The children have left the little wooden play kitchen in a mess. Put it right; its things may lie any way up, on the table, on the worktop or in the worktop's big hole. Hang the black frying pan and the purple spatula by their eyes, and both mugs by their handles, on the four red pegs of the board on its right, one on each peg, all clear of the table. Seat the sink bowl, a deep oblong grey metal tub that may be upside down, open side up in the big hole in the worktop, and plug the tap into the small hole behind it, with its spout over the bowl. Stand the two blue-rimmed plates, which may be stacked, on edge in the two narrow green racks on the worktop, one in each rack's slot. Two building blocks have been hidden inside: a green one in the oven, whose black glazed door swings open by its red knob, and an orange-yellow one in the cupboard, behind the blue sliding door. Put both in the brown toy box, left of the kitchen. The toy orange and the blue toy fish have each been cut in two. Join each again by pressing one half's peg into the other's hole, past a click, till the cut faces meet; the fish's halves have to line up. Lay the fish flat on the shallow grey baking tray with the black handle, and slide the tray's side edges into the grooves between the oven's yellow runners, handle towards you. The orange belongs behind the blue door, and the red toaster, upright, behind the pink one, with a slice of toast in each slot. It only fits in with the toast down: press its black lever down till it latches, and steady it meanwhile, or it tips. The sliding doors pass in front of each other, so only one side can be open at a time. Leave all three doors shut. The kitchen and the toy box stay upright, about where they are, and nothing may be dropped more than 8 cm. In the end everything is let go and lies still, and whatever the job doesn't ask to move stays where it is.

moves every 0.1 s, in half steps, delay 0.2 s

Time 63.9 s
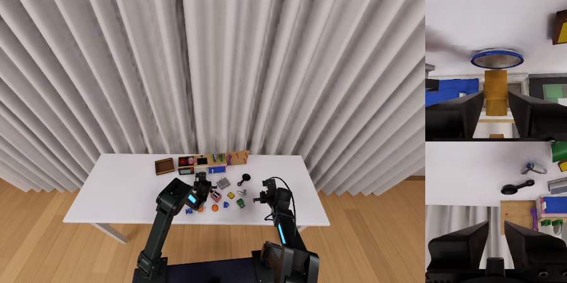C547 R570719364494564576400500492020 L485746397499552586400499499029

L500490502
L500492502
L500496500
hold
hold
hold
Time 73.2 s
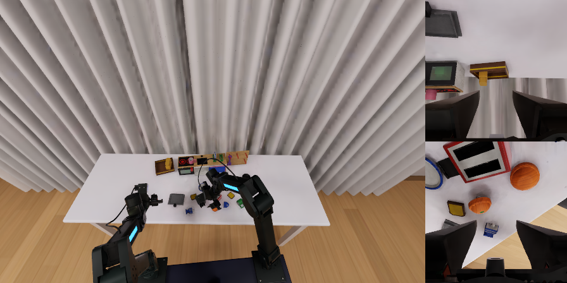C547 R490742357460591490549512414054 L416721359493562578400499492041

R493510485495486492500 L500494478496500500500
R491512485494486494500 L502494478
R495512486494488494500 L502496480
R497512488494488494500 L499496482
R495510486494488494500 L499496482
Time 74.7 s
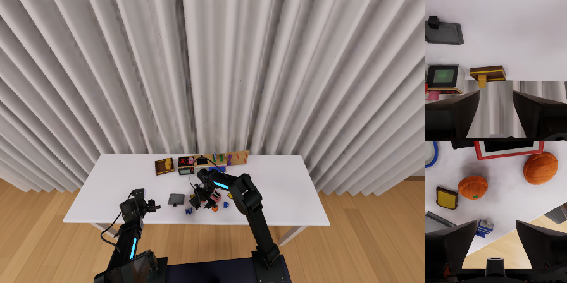C547 R484745355470593481565505424054 L415719351493564577400500492041

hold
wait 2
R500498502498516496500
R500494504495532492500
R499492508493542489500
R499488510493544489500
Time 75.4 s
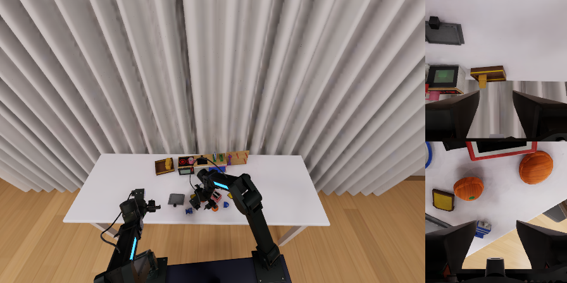C547 R485745355471594480562502421054 L416719351493564577400500492041

R499488510493544487500
R499488510493544487500
R499490510493544487500
R501490510491544487500
R501492512493544487500
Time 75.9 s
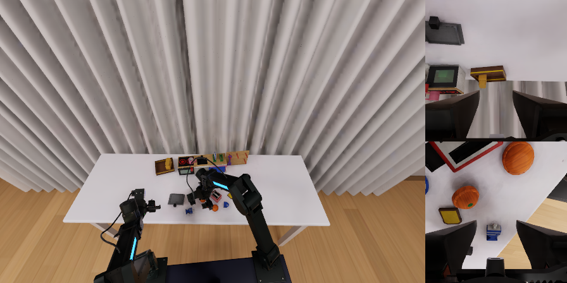C547 R485744356474595483536493407054 L416719351493564577400500492041

R501494512493544487500
R501496512493544487500
R501496512491544487500
R501496512491544487500
R501498512493544487500
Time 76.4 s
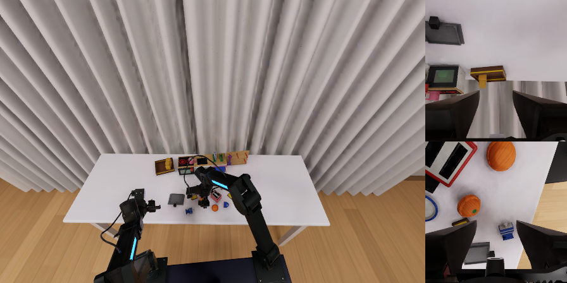C547 R485742358478596485503485401054 L416719351493564577400500492041

R501498514493544487500
R501498516493544487500
R503498514493544487500
R503498514493544487500
R503498516493546487500
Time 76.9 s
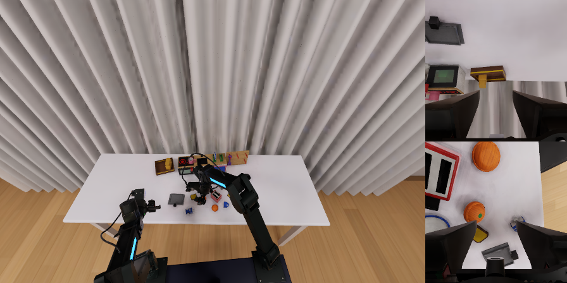C547 R485742360482597485469480407054 L416719351493564577400500492041

R503500518495546488500
R505500518495544486500
R505500516493544485500
R505502516493544485500
R507502517493544485500
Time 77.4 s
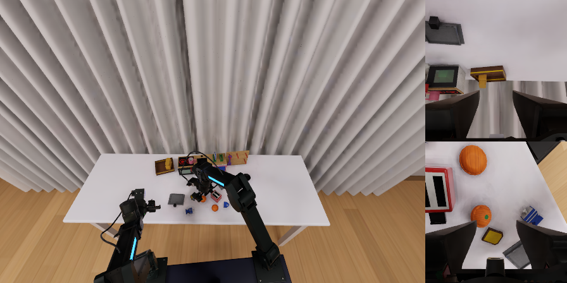C547 R485742363487598483436479426054 L416719351493564577400500492041

R507502517493544485500
R505502514495546488500
R505504514495546486500
R505504514495544486500
R507506515493544485500
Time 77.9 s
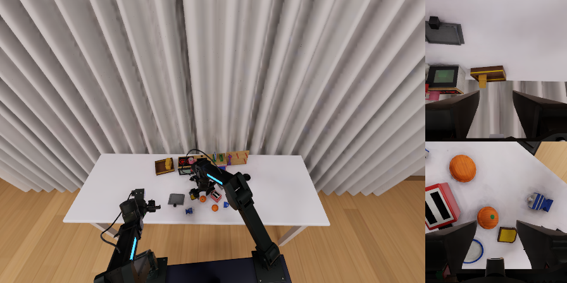C547 R485742365490598480414482453054 L416719351493564577400500492041

R507506515493544485500
R505506514493544485500
R505506510493544485500
R505506510493544485500
R505508510493546485500
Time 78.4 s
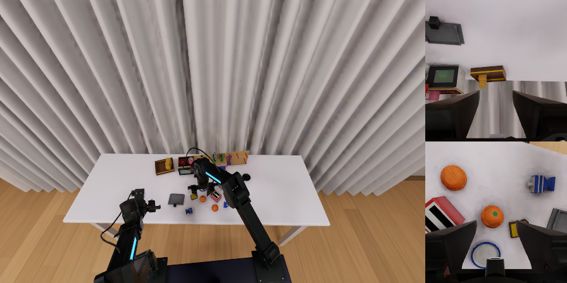C547 R485743367493597477402489484054 L416719351493564577400500492041

R505508508493546485500
R506508506493544485500
R506506506497528490500
R506502506498514494500
R504500504500504496500
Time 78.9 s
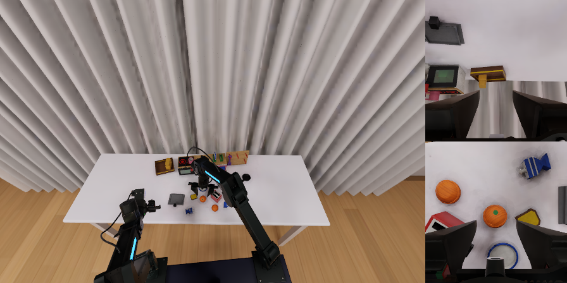C547 R485745368494596473401499516054 L416719351493564577400500492041

R506500504
R506502504
R504502504
R504502504
R504502504
R504502504
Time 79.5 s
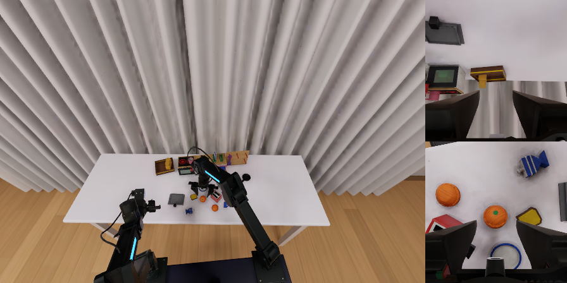C547 R485745368495596472402500519054 L416719351493564577400500492041

R502500502
hold
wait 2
R498512496
R497526492
R495534492
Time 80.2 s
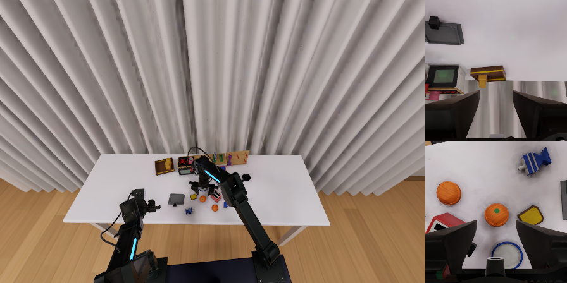C547 R486746369495596473402501520054 L416719351493564577400500492041

R493536491502498502500
R494528496
R494518498
R494508500502498502492
R496504498502498502492
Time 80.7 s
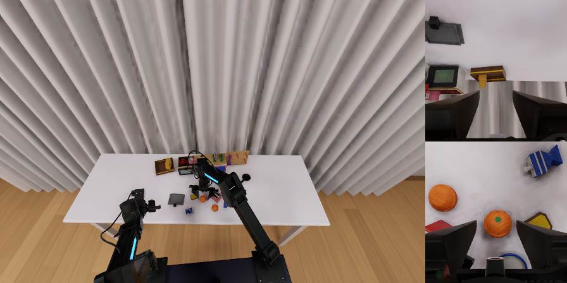C547 R486752367496596473402501519054 L416719351493564577400500492041

R498502498500498500494
hold
R496498500
hold
hold
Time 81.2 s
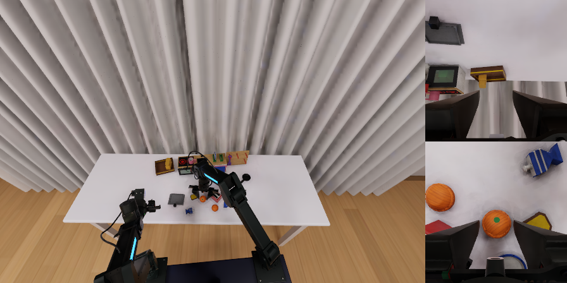C547 R485753367495596473402501519046 L416719351493564577400500492041

R500500500500500500480
R500500500500500500480
R500500500500500500488
R500500500500500502488
R500500500500500500488
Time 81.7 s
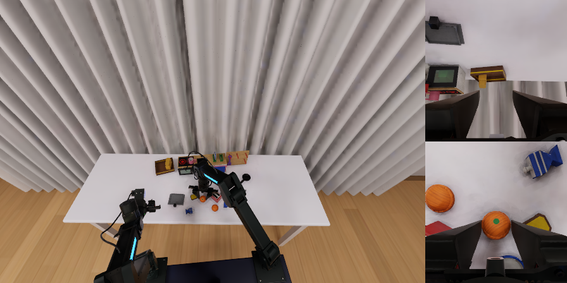C547 R485753367496596473402501519039 L416719351493564577400500492041

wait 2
R500482500
R500464500
R500452500
R500446500
R500466500
R502484498
R500496498
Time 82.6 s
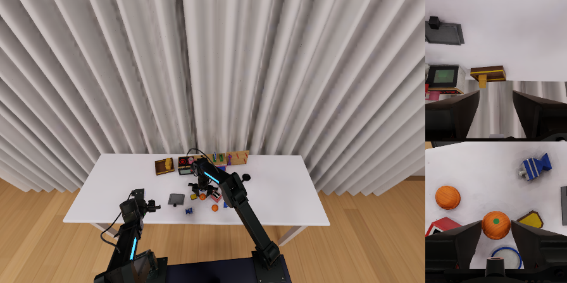C547 R485745367496596473402501518039 L416719351493564577400500492041

hold
R500496500
R500496502
R500496502
R500496500
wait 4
